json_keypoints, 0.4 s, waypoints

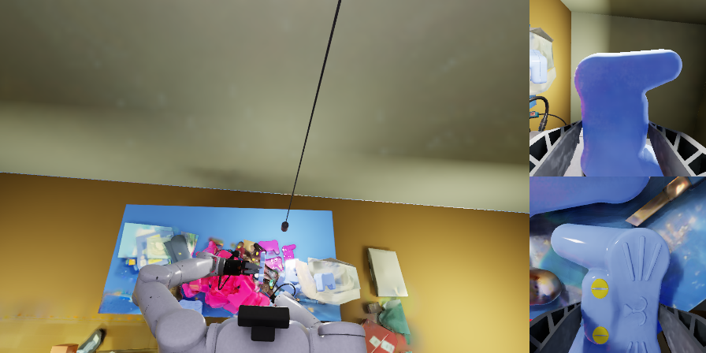R 124 -89 17, 0 0 -100, -67 -74 0, 57. L 249 21 326, -5 -100 0, 8 -1 100, 57. Camera 55 5 1532, 48 1 -88, 4 -100 1
{"right": {"points": [124.4, -88.7, 137.3, 149.8, -60.3, 17.2, 98.1, -117.7, 17.5]}, "left": {"points": [254.3, 140.5, 326.6, 251.7, 20.5, 364.9, 245.4, 20.9, 287.9]}}

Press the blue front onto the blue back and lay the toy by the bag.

{"right": {"points": [118.9, -139.7, 266.4, 141.9, -81.5, 162.4, 122.0, -108.3, 149.2]}, "left": {"points": [254.2, 140.5, 326.5, 250.0, 20.6, 344.9, 247.0, 20.7, 308.1]}}
